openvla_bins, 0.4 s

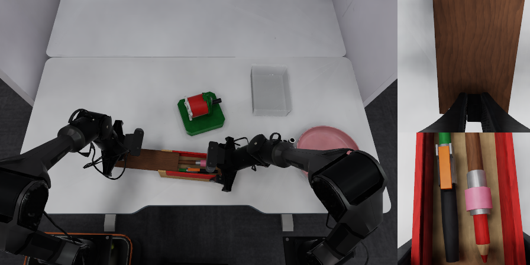R 50 112 869, -50 31 81, 10 -91 41, 72. L -239 70 845, 1 40 92, -10 91 -39, 12. Camera 876, 0 -41 -91

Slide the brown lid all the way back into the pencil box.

128 128 128 128 128 128 169 166 131 126 128 130 129 16
